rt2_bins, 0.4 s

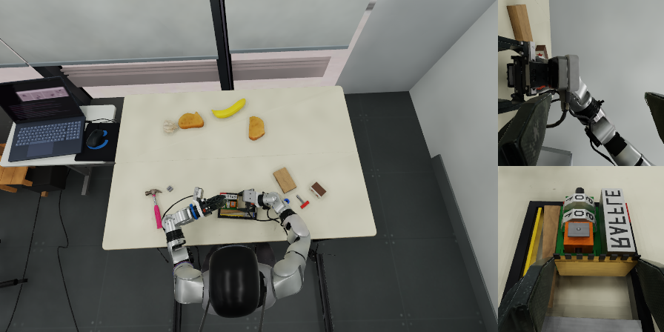R 301 -7 34, 11 87 -49, 99 -12 0, 62. L 284 47 168, 34 -94 1, 0 1 100, 73. Camera 68 -35 1104, 35 -2 -94, -7 -100 0

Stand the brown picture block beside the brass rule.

0 128 128 140 126 128 129 15 128 128 128 128 128 128 27
